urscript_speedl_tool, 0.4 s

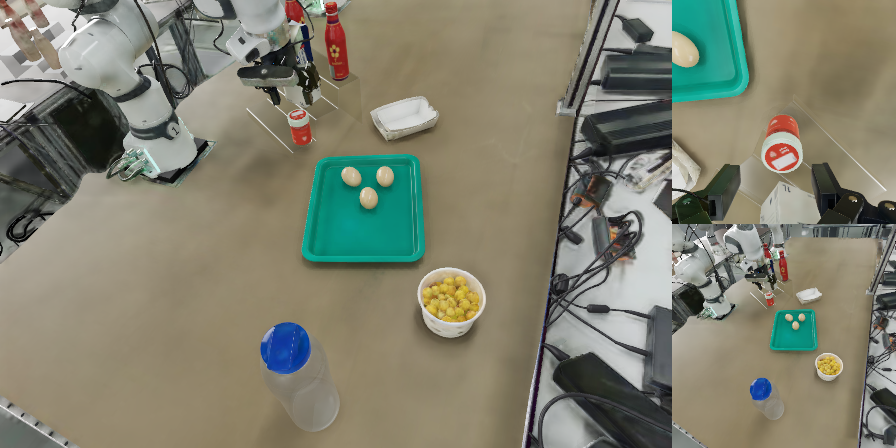R -172 560 884, 4 97 25, -99 0 16, 64. Camera 728, -9 76 65, 99 12 0

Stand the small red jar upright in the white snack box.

speedl(in_tool([-0.002, 0.011, 0.064, 0.10, -0.21, 0.29]), a=5)
rq_move(2)
